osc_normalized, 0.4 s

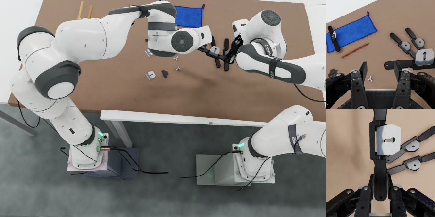R 370 -243 149, 16 18 -97, 92 -38 9, 24. L 414 -73 217, 63 -19 -75, -43 -89 -14, 53. Camera -299 25 1114, 37 2 -93, 7 -100 1

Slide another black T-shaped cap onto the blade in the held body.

[0.000, 0.000, 0.000, 0.000, 0.000, 0.000, 1.00, 0.083, 0.310, -0.174, 0.144, -0.006, -0.081, -0.21]
